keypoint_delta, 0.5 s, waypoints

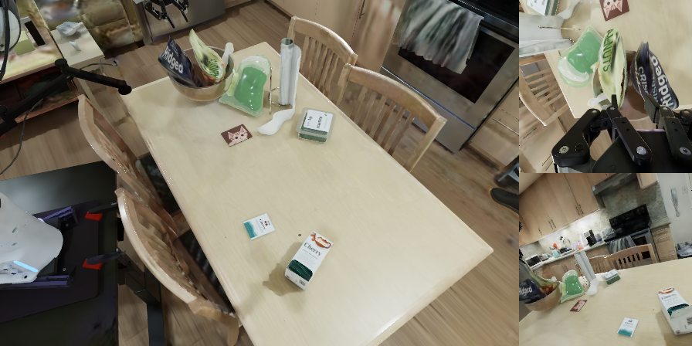R -259 541 981, 28 95 13, -93 31 -20, 44. Camera 915, 0 82 58, 100 0 0

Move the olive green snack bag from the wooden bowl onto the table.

R538587508503499499494501499
